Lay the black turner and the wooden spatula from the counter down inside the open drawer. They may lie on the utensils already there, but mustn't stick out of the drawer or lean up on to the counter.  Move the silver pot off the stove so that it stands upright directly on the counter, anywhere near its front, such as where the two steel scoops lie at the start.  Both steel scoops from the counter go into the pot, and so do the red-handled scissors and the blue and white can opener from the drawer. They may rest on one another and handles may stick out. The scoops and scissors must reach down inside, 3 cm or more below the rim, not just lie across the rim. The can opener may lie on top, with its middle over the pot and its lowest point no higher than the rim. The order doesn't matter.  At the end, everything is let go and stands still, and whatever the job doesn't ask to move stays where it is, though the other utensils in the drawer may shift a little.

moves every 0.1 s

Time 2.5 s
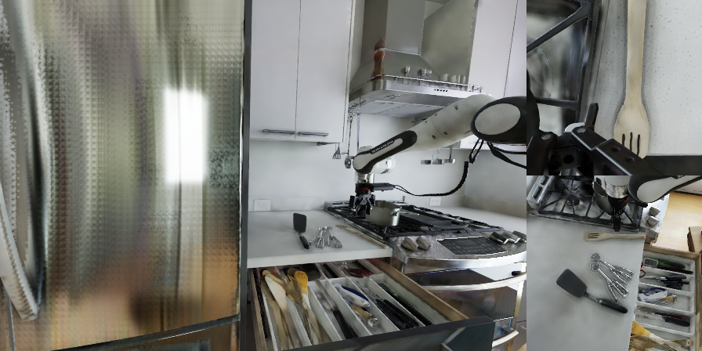C504 R628567473500600500406500466088e656471360

hold
hold
R500513502499500500492
R500526505499500500492
R500540508500500500483
R499550510500500499488
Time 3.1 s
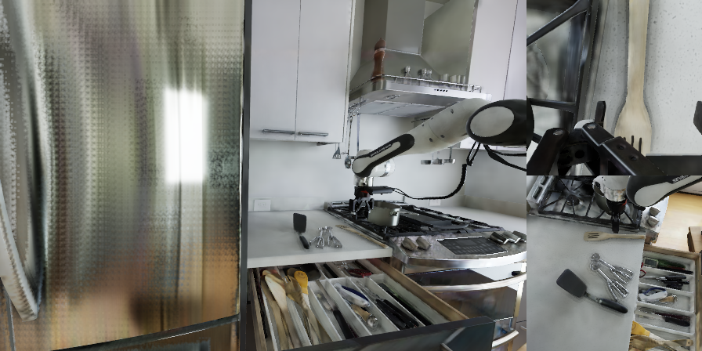C504 R627573475499600500406499465073e656473363

R500549508499500499492
R500545506
R501541505
R501534503
R502529500
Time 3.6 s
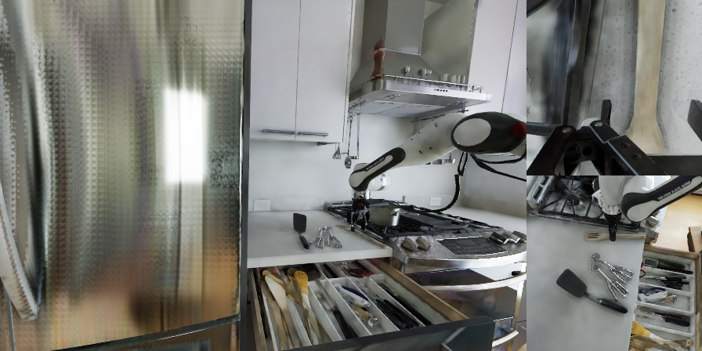C504 R627589477499600499406499466069e655477370

R502519499
R502510498
R503504498
R503501498
R503501497
R503501497
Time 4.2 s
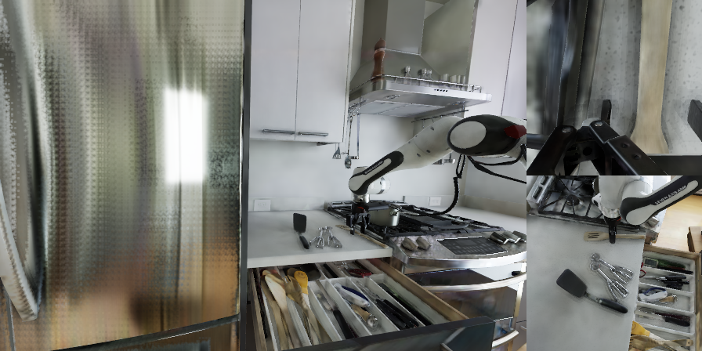C504 R627592477499600499406499466069e654478372

R503502497501499499460
R502501498501499499460
R502500498501499499460
R501500497500500499460
R501502497500500499460
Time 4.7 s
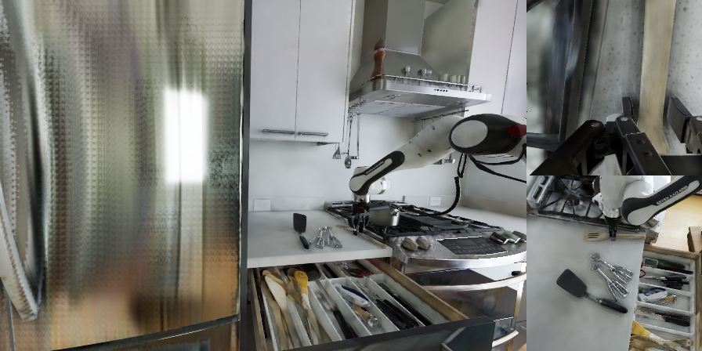C504 R627592477499600500406500465036e654478371

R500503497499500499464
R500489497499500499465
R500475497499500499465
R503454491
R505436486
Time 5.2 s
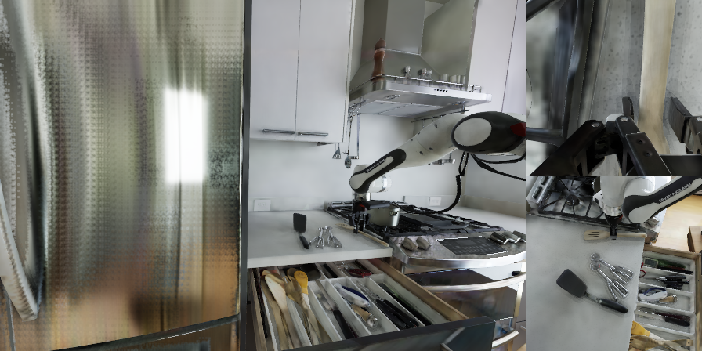C504 R627589477500600500406500465036e655477370

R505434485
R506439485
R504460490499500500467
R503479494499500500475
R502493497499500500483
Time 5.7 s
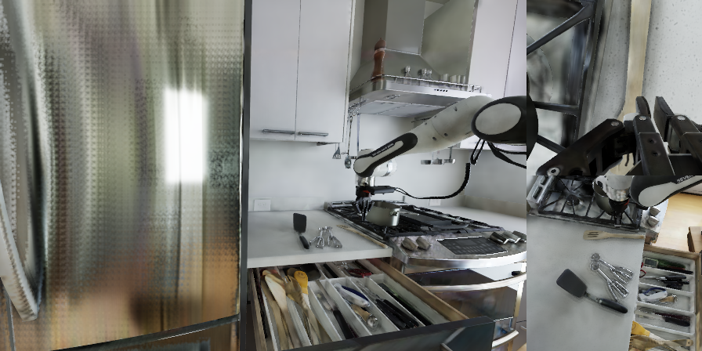C504 R629571473500600501406501465007e657471360

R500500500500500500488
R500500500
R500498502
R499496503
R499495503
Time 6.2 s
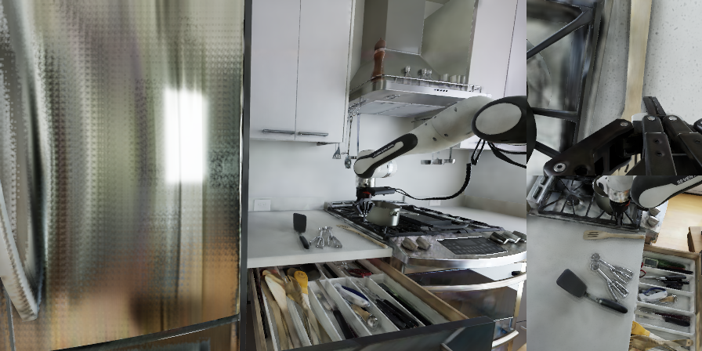C504 R629572472501600501406501465000e657471360

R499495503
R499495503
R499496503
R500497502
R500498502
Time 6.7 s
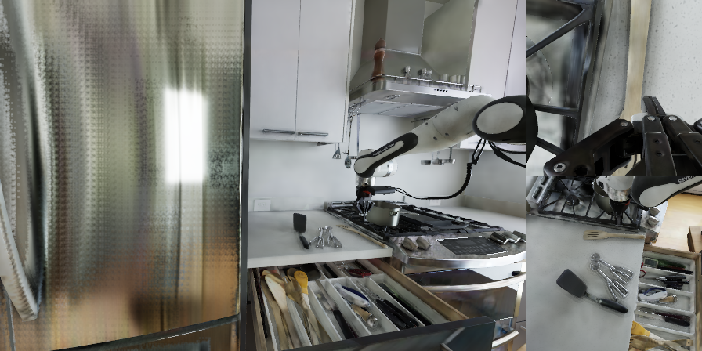C504 R629571472500600502406501465000e657471359

hold
hold
hold
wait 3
R500500501499500500514
R500498502499501500513
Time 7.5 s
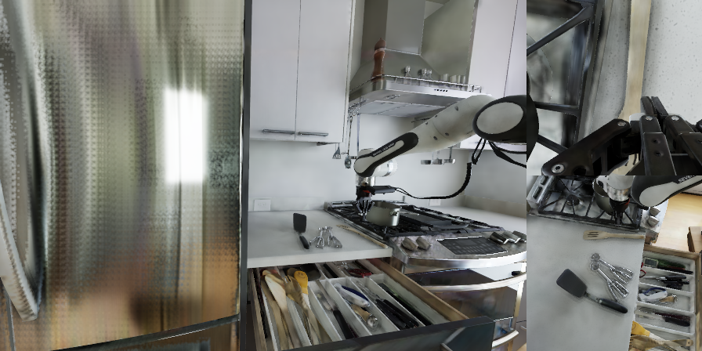C504 R629570473500600502406501465008e657471359

R500495503499501500531
R501494503499502500521
R501493503498503500540
R501492503498503500532
R500494503498503501533
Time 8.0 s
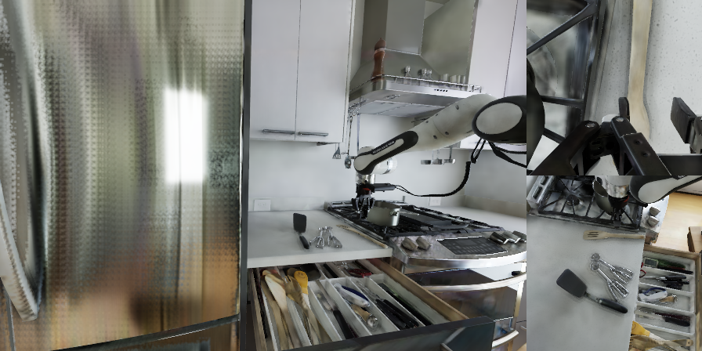C504 R629567474500600502406501465046e657471359

R499495503498503501523
R499498501498503501514
R498500500498503501505
R498501499498503501500
R498501499498503501500
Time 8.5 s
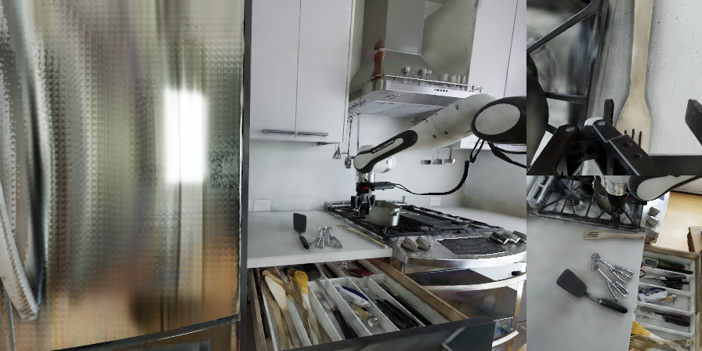C504 R630566475500600502406501466065e657471360

R498501499499503501500
R498501499499503501500
R498501499
R498501499
R498500499
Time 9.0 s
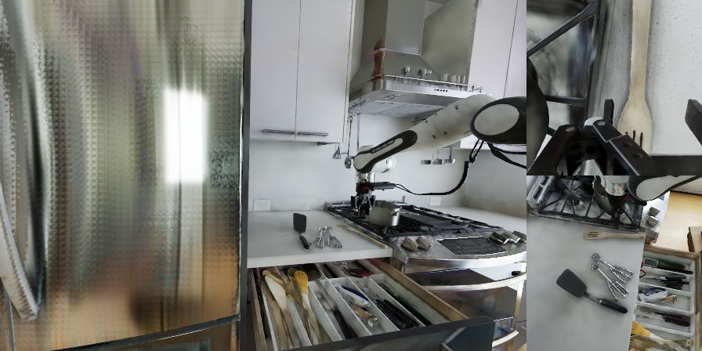C504 R629566474500600501405501468065e657471360

R498500500
hold
hold
hold
hold
R499513502
